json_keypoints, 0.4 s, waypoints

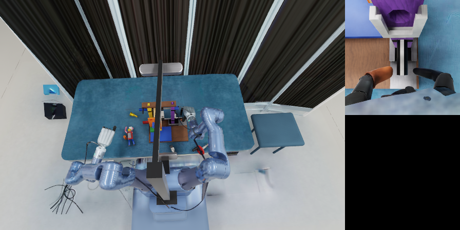R 457 -114 87, -3 50 -87, 100 0 -3, 32, tips 2 100 113, -8 128 135, -13 79 74, -29 85 66, -47 88 59. L 341 353 162, 67 -10 -74, 61 -49 62, 31, tips -2 101 114, 14 131 135, 23 76 91, 36 82 75, 55 87 71. Camera -157 -29 1265, 47 -2 -88, -5 -100 -1
{"right": {"points": [460.1, -174.0, 190.5, 430.9, -114.1, 87.4, 482.6, -114.1, 85.8], "thumb": [2.5, 100.3, 112.6], "index": [-8.5, 127.6, 135.1], "middle": [-12.8, 78.6, 73.8], "ring": [-29.0, 84.6, 65.9], "little": [-46.6, 87.6, 58.9]}, "left": {"points": [260.4, 365.2, 250.0, 356.3, 340.5, 177.4, 324.9, 365.5, 145.6], "thumb": [-1.9, 100.8, 114.2], "index": [14.5, 130.5, 134.7], "middle": [22.8, 75.7, 91.4], "ring": [36.4, 81.6, 75.5], "little": [54.8, 87.4, 71.4]}}

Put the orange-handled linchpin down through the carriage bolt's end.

{"right": {"points": [455.8, -211.3, 229.3, 421.6, -151.0, 127.0, 480.2, -150.3, 124.6], "thumb": [2.6, 100.6, 111.9], "index": [-8.4, 126.7, 134.9], "ring": [-28.9, 84.6, 65.8], "little": [-46.6, 87.6, 58.8]}, "left": {"points": [271.5, 381.9, 232.7, 361.1, 347.1, 155.1, 319.8, 369.5, 119.7], "thumb": [-2.2, 101.7, 112.9], "index": [14.5, 128.8, 134.3]}}
